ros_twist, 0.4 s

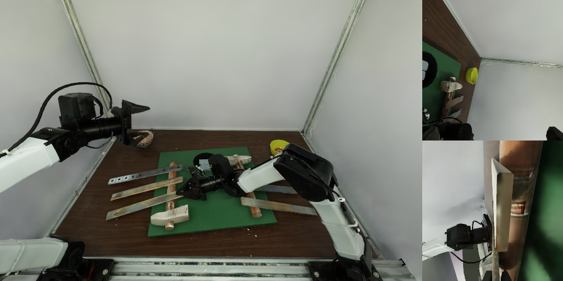R 234 119 80, -18 95 -27, 4 -27 -96, 5. L 341 226 328, 68 -69 -25, 17 -18 97, 88. Camera -167 7 665, 77 0 -63, 1 -100 1

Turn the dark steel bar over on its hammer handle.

right_twist: {linear: {x: -0.002, y: -0.003, z: 0.103}, angular: {x: -0.02, y: -0.01, z: 0.00}}
right_gripper: {position: 0.000}
left_twist: {linear: {x: 0.000, y: 0.000, z: 0.000}, angular: {x: 0.00, y: 0.00, z: 0.00}}
left_gripper: {position: 0.088}
